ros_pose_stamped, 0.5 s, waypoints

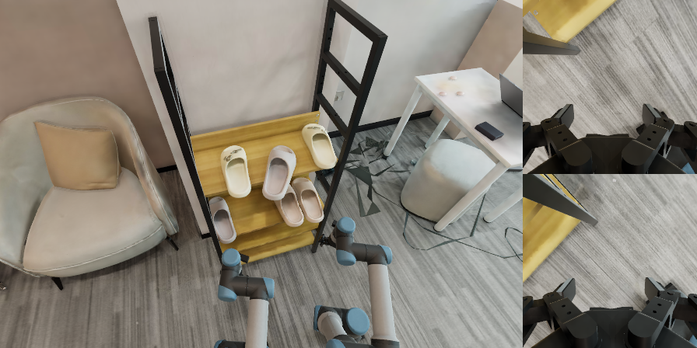R 328 -236 355, 6 3 -100, -68 -73 -6, 85. L 326 268 323, 0 0 -100, -61 -80 0, 85. Camera -141 278 1714, 60 -18 -78, -29 -96 0
right_pose: {position: {x: 0.3280, y: -0.2363, z: 0.3553}, orientation: {x: -0.929, y: 0.368, z: -0.025, w: 0.024}}
right_gripper: {position: 0.0849}
left_pose: {position: {x: 0.3261, y: 0.2684, z: 0.3235}, orientation: {x: 0.948, y: -0.320, z: -0.001, w: 0.001}}
left_gripper: {position: 0.0849}

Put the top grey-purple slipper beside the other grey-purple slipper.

right_pose: {position: {x: 0.3270, y: -0.1412, z: 0.5373}, orientation: {x: -0.865, y: 0.442, z: -0.172, w: 0.162}}
left_pose: {position: {x: 0.2836, y: 0.4066, z: 0.3226}, orientation: {x: 0.995, y: -0.103, z: -0.003, w: 0.000}}
